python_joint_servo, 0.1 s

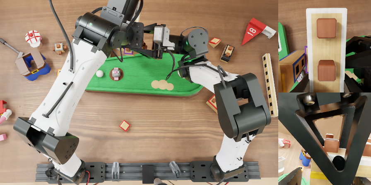R joints 18 115 63 70 -67 -5, 393 41 259, 7 99 13, 93 -11 35, 55. L joints -29 105 114 -68 -2 -19, 398 46 280, 47 -22 -85, -18 -97 15, 31. Camera 32 22 907, 28 1 -96, -1 -100 -1
right.servo_j([0.319, 2.012, 1.099, 1.215, -1.163, -0.079])
right.gripper.move(0.055)
left.servo_j([-0.503, 1.828, 1.993, -1.186, -0.035, -0.328])
left.gripper.move(0.031)

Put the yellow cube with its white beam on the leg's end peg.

right.servo_j([0.227, 2.015, 0.986, 1.237, -1.215, -0.039])
left.servo_j([-0.505, 1.826, 1.975, -1.178, -0.032, -0.332])
left.gripper.move(0.019)
